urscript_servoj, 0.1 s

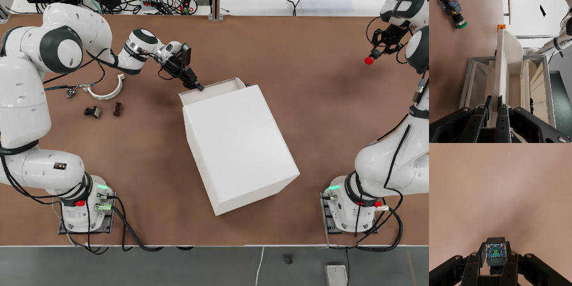R joints -11 36 -10 -94 10 129 21, 651 -758 104, 2 1 -100, -73 -68 -2, 37. L joints -6 44 -21 -101 -59 96 50, 400 78 159, -64 -75 -16, -9 -13 99, 15. Camera -206 27 1063, 37 -1 -93, 0 -100 1
servoj([-0.2007, 0.6249, -0.1775, -1.6323, 0.1741, 2.2579, 0.3651]) # right
rq_move(150) # right
servoj([-0.0971, 0.7689, -0.3599, -1.7578, -1.0305, 1.6745, 0.8654]) # left
rq_move(212) # left

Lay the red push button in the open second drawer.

servoj([-0.1906, 0.5980, -0.1922, -1.6438, 0.1489, 2.2240, 0.3740]) # right
rq_move(255) # right
servoj([-0.0918, 0.7805, -0.3586, -1.7254, -1.0163, 1.6695, 0.8535]) # left
rq_move(255) # left
